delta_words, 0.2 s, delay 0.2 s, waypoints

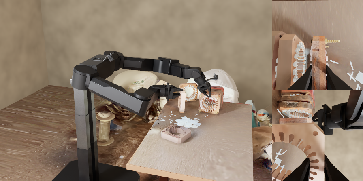R 278 662 1786, 99 5 10, 5 -100 -1, 23. L 463 699 1827, 51 84 -18, -33 0 -94, 22. Base. Camera 818, 0 34 94, 100 0 0

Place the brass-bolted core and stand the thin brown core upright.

R down 16 away 42 close 23 L down 5 away 3 tipaway 1 close 22 B500500500
